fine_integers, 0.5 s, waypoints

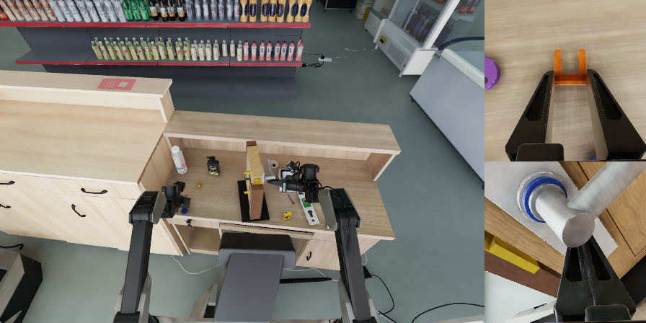R 516 -110 207, 29 94 -19, 77 -35 -54, 0. L 542 315 13, 69 -13 -71, -19 -98 -1, 24. Camera -59 5 1013, 65 1 -76, 1 -100 0
51634,-10980,20711,-17507,-6311,-9189,0,54174,31491,1261,28344,-2842,11740,2428

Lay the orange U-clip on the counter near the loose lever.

48817,-10906,20637,-18014,-5149,-8467,1500,53678,31383,3380,28461,-2913,11442,0
